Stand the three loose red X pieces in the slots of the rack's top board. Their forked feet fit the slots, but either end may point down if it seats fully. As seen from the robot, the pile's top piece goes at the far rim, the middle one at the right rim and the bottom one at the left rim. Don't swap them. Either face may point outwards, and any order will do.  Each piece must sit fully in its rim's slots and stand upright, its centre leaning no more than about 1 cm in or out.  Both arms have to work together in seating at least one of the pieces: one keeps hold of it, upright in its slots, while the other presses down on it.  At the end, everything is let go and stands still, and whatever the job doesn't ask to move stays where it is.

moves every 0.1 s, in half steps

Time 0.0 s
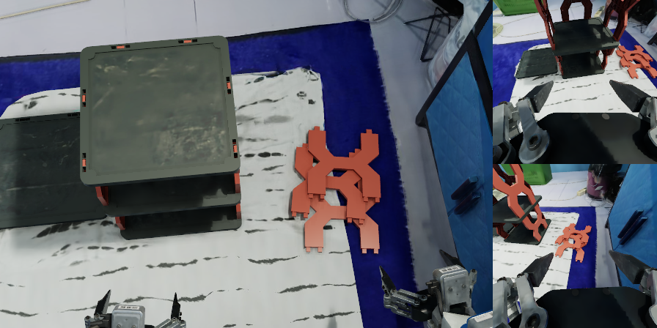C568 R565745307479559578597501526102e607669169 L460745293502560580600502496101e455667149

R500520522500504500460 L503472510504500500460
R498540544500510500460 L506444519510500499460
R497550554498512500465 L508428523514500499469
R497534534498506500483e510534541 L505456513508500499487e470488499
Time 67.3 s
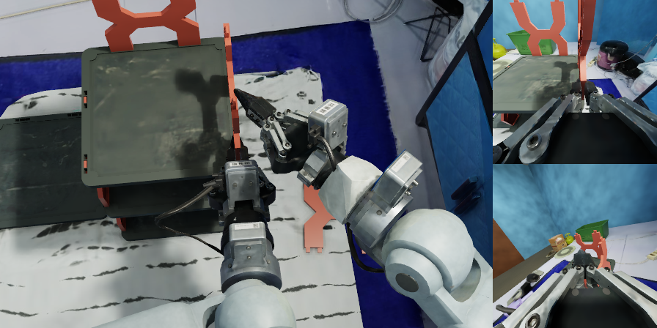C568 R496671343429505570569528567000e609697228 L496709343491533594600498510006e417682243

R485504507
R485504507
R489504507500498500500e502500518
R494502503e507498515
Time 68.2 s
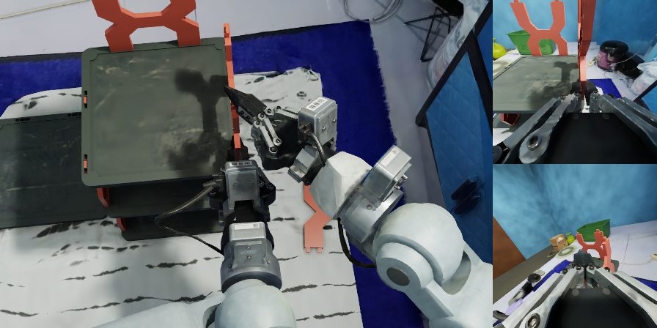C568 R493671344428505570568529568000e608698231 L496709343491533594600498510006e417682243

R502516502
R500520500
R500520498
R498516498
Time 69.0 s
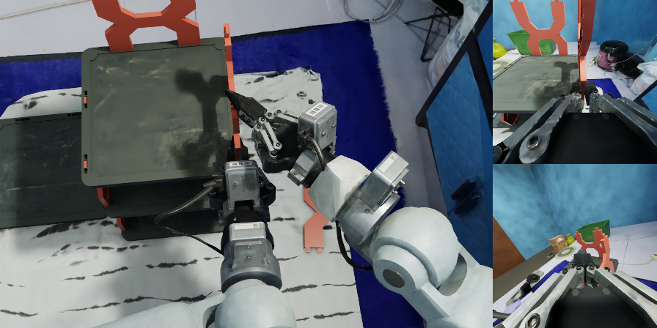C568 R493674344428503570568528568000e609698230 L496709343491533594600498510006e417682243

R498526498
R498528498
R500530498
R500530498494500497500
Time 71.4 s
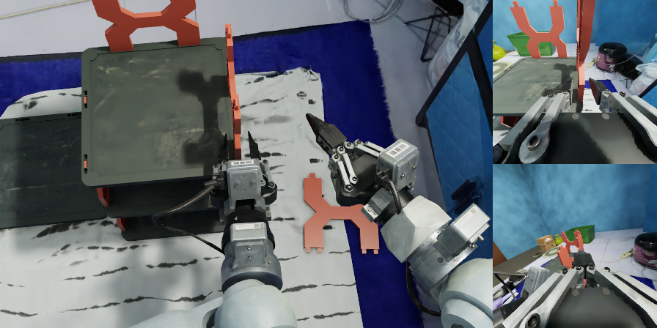C568 R519674336439505579578518559000e627684210 L497708343492531595600498509031e420686236

R531502489504504496500 L494510497
R531502489504504496500e511480469 L496510498
R523502490e507486475 L496510498e510512479
R519500494502502500500 L496510498e513514475
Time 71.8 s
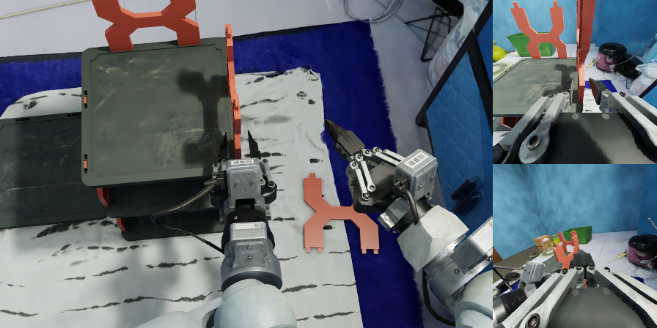C568 R525675334441504581580516558000e629680205 L497708343492531595600498509031e421687234

R515500493502504498500 L494512495
R513502493 L496510498
R515500493 L498510498
R515500495502502498500 L498510498e510510483
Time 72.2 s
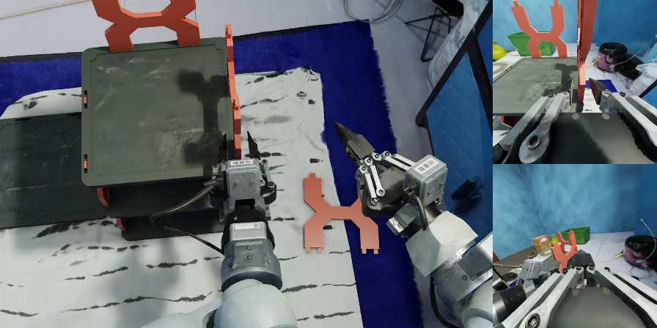C568 R528675333443504582581514556000e631678203 L497708343492531595600498509031e421688233

R511500495 L496510498e510512479
R506498497 L494512495
L496510498
L498510498
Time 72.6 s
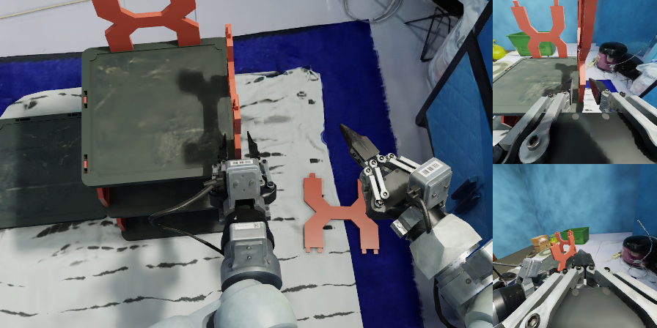C568 R529675333443504582582513556000e631677202 L497708343492531595600498509031e423689230

L498510498
L496510498
L496510498
L496508498
L496508498
L498508498
L498508498
L496508498
L496506498
L498506498
L498506498
L496506498
L498506498
L498506498
L498506498
L498506498
L498506498
L498506498
L498504500
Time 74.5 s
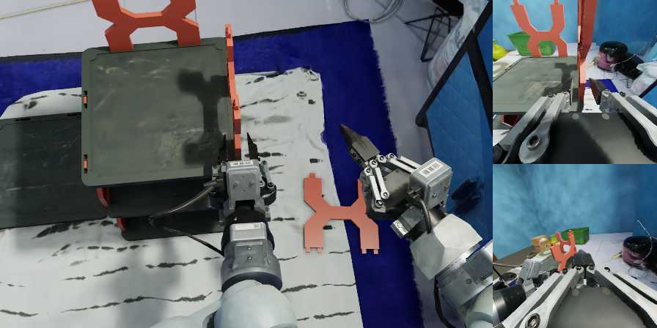C568 R529675332443503582582513556000e631677202 L497709343492532594600499509031e422689230

L498504500
hold
hold
R506530499496504496540 L502494478500510500500
R514560497493508493540 L506488458500520500500
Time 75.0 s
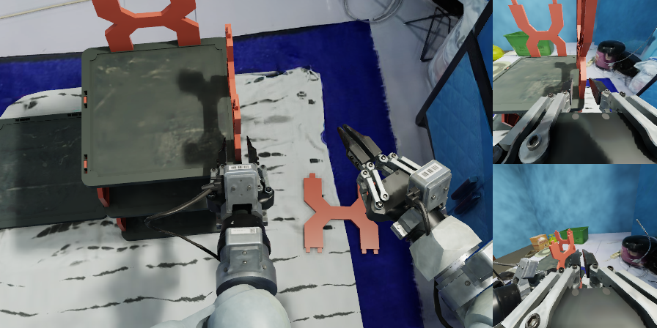C568 R530678332444505583583512555018e631677201 L497709340496532595600499505031e419687229

R516578498491512491540 L509482449500526500500
R510552499495508493529 L507486469500516498500
R508550497494506495516 L489486473495510493500
R516562500495510493507 L477484466491514489500
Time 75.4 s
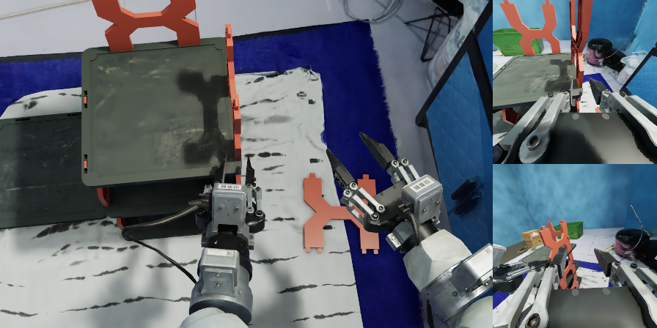C568 R533689332450511586587510549054e629677198 L496707332509535593600496492031e408678224

R519580496491512491500 L465474464493514487500e432426455
R510552497493506493500 L482482478497508492500e463456470
R510550497494506495500 L472484483493504489500
R514562499495510493500 L458486478486504482500
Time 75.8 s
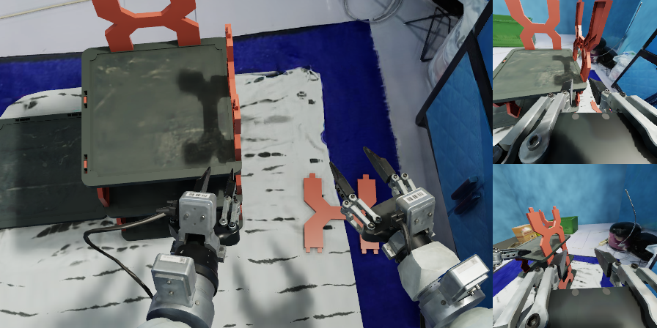C568 R535700332456516588590508543055e627678196 L489705327518540590598486487031e398665217

R517582496491512491500 L442476478486502482500
R510552497493506493500 L469480487493502489500
R511550495492506495500 L474486483493504491500
R516562498493510493500e475510485 L469494467486508482500
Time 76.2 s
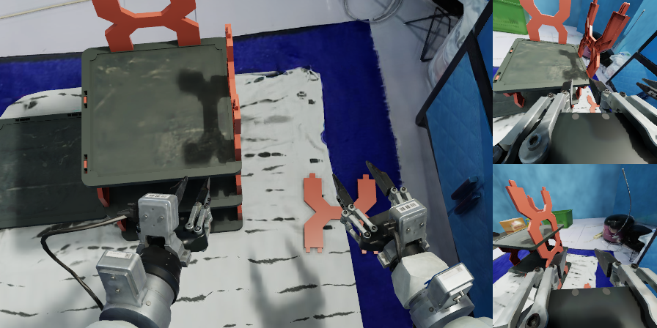C568 R538712331462523590592506538055e624680194 L482702322525546585596474486031e389647213

R519578496491512491500 L453490465487508485500
R513552495494506495500 L472492479493504491500
R513550495494506495500 L479498474493506491500
R517564496492510495500 L480500456489510485500
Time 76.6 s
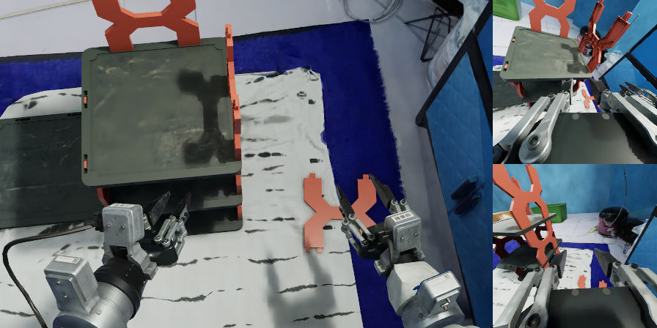C568 R541723331469528591595504532055e620682192 L476701316534549580591463484031e384626209

R519578494488512495500 L465504450487510485500
R512548497492506495500 L477506470491506491500
R512546497494506495500 L477510466491506493500
R516560498492510497500 L483510448489512485500
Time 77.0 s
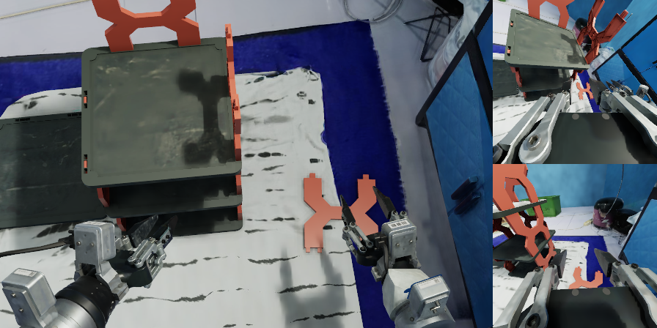C568 R544734330475534591597503526055e616684192 L472701307545550574586453480031e384608208

R519578494488510497500 L472516441487512485500
R512548497494506497500 L478514464491506493500
R514548497494508497500 L482514462491508493500e509456513
R519560496492510497500 L486512444489514485500e511452515
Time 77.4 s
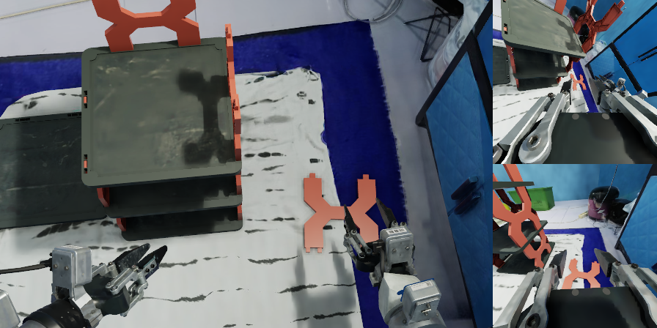C568 R548746329481539590598502520055e612686192 L469703297556551566579443477031e386596209

R521574494488510497500 L474518439487514487500
R515548495492506497500 L480514464493506493500
R514546497494508497500 L482514462493506491500
R521560496492510499500 L486512444489512485500
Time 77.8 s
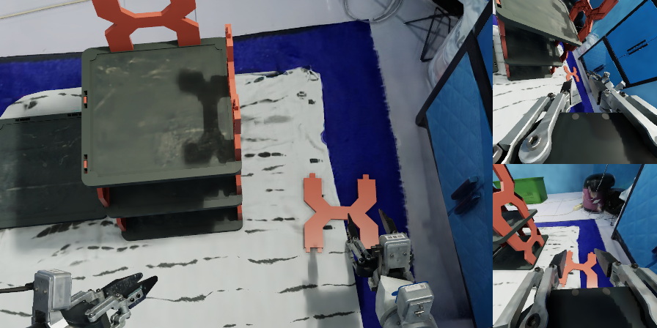C568 R551756328487544589599502514055e608688192 L466705288565549558571434475031e387591211

R523576494488512499500 L472520437485512486500
R516548498492508499500 L480514464491508493500
R514546497494506499500e498508516 L487510489
R522560496492510499500e498512522
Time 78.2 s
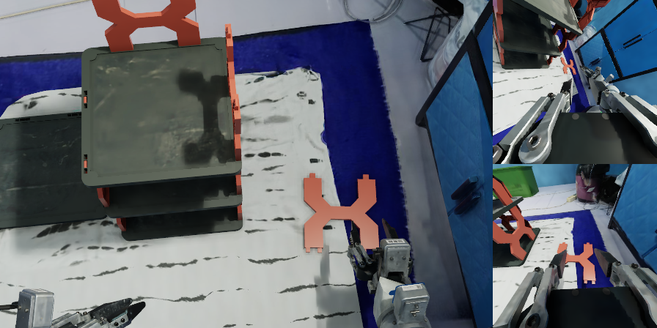C568 R555767328492549587600503507055e605690194 L463707281570549552567430475031e388590212

R523570492488510497500
R513548495492506497500
R508538497494504499500
R510536497494506499500
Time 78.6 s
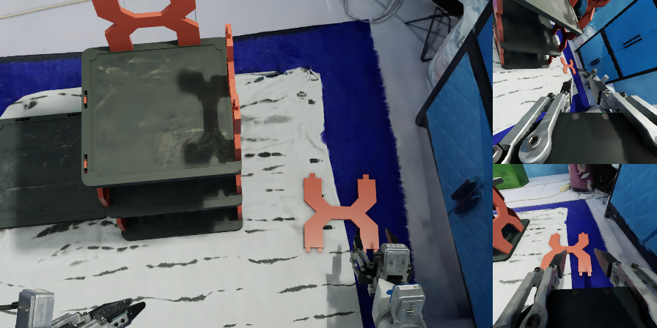C568 R558777327497554584600502503055e604692197 L463707281570549552567430475031e388590212

R510534497496506500500e506508521
R510528499496504500500e512506523
R506524499496502498500
R504520498
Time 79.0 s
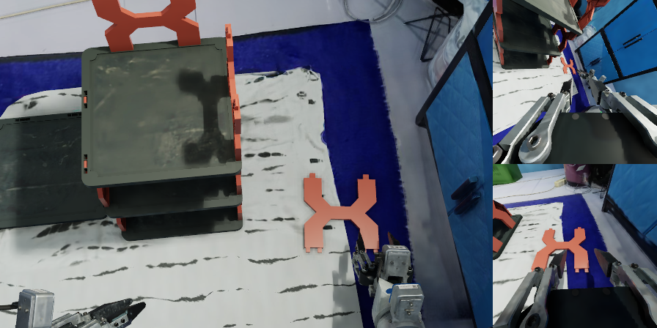C568 R560782326499556583600502499055e604693200 L463707281570549552567430475031e388590212

R502518496498502500500
R504518498496502500500e509502515
R502516500e510504519
R504514500498502498500
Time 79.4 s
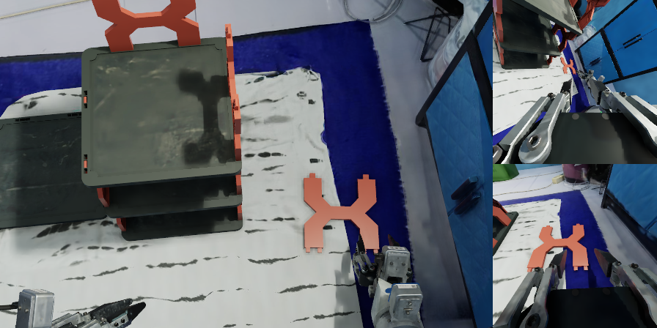C568 R561785326501557582600502498055e605694202 L463707281570549552567430475031e388590212

R502512498
R498506498
hold
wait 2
R497516510
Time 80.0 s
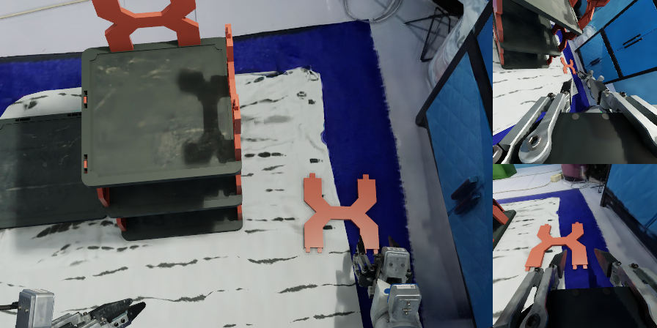C568 R561787326502558582600501497055e604694202 L463707281570549552567430475031e388590212

R496526520502500502500
R498528522
R501526514
R499520508e507506527
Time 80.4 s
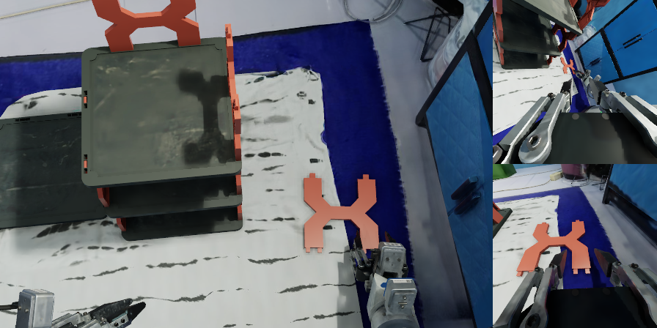C568 R561791330501557582600503497055e602696206 L463707281570549552567430475031e388590212

R497516506e512504525
R500516504
R502516504
R500516502
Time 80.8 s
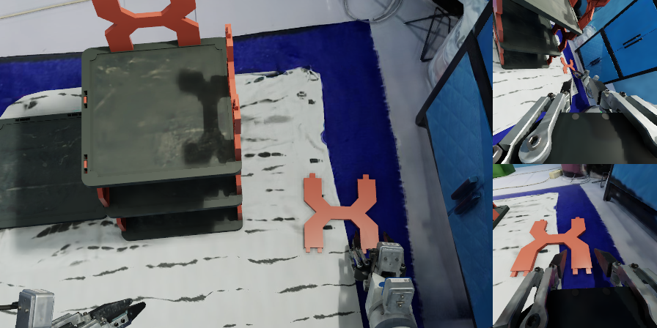C568 R561794330501557582600502497055e603697210 L463707281570549552567430475031e388590212

R498514502
R498510500e509500515
R498504500e511500513
hold
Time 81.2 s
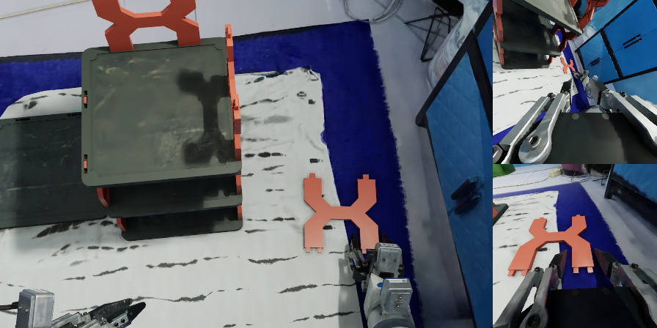C568 R560796330501557582600502497055e603697212 L463707281570549552567430475031e388590212

hold
hold
hold
R502500500500498500460
R502500500500498500460
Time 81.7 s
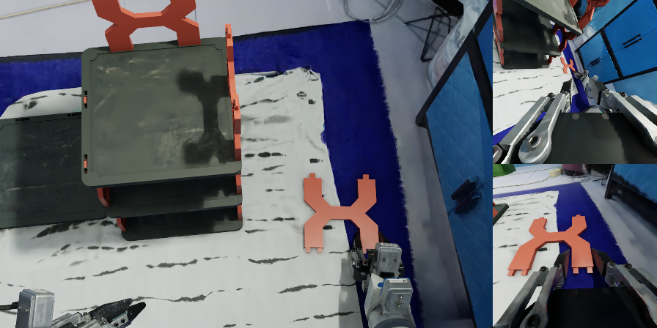C568 R561796331501557582600502498040e604697212 L463707281570549552567430475031e388590212

R500500500500500500460
R498500500500500500465
R498500500500500500465
R498500500500500500465
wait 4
R496470496504498500490
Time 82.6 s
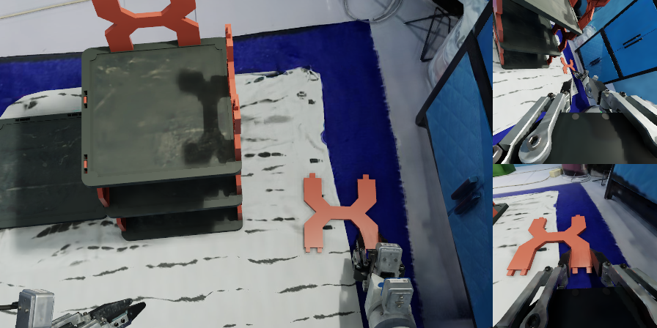C568 R560795330501556583600502498036e605697212 L463707281570549552567430475031e388590212

R493440493508494501490
R491426491510492503490
R493450493506496503490
R489450489510494503490
